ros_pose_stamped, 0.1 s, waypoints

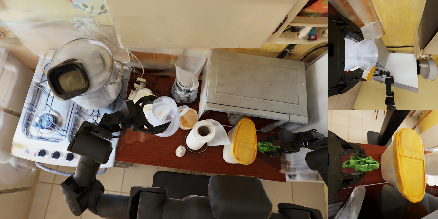R 317 -320 130, -10 42 -90, 99 -2 -12, 44. L 366 205 447, 42 -84 -35, -89 -46 3, 92. Camera 123 197 1244, 29 4 -96, 12 -99 0
right_pose: {position: {x: 0.3173, y: -0.3198, z: 0.1295}, orientation: {x: -0.707, y: -0.672, z: -0.110, w: 0.192}}
right_gripper: {position: 0.0444}
left_pose: {position: {x: 0.3664, y: 0.2050, z: 0.4473}, orientation: {x: 0.705, y: -0.420, z: 0.480, w: 0.308}}
left_gripper: {position: 0.0916}

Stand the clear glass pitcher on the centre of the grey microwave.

right_pose: {position: {x: 0.3286, y: -0.3139, z: 0.1948}, orientation: {x: -0.709, y: -0.655, z: -0.160, w: 0.207}}
right_gripper: {position: 0.0336}
left_pose: {position: {x: 0.3917, y: 0.1451, z: 0.4897}, orientation: {x: 0.708, y: -0.409, z: 0.498, w: 0.289}}
left_gripper: {position: 0.0667}
